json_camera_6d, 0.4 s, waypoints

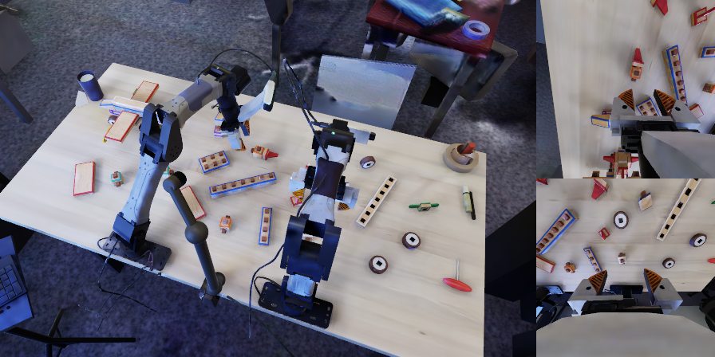R 144 65 980, 0 53 85, 96 24 -15, 96. L -85 -132 1204, 25 60 76, -16 80 -58, 58. Camera 1037, 0 -53 -85
{"right": {"position": [0.144, 0.065, 0.980], "rotation": [0.288, -0.811, 0.509, 0.958, 0.244, -0.153], "gripper": 0.096}, "left": {"position": [-0.085, -0.132, 1.204], "rotation": [0.955, -0.024, -0.297, -0.160, 0.800, -0.578], "gripper": 0.058}}

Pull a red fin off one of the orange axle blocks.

{"right": {"position": [0.144, 0.065, 0.980], "rotation": [0.292, -0.806, 0.514, 0.956, 0.246, -0.159], "gripper": 0.096}, "left": {"position": [-0.064, -0.125, 1.224], "rotation": [0.912, 0.043, -0.407, -0.277, 0.798, -0.536], "gripper": 0.058}}
